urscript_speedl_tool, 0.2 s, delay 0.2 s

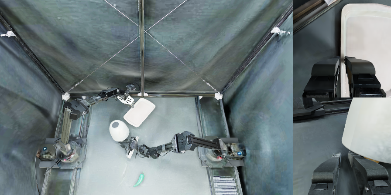R -159 1236 292, -92 17 36, 36 0 93, 12. L -88 1230 560, 47 88 -8, 70 -42 -57, 7. Camera 1251, 1 89 46, 100 -2 0

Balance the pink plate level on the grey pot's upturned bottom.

speedl(in_tool([-0.009, 0.001, -0.064, 0.00, 0.00, 0.00]), a=5) # right
rq_move(210) # right
speedl(in_tool([0.021, 0.057, -0.107, -0.02, 0.02, 0.10]), a=5) # left
rq_move(255) # left
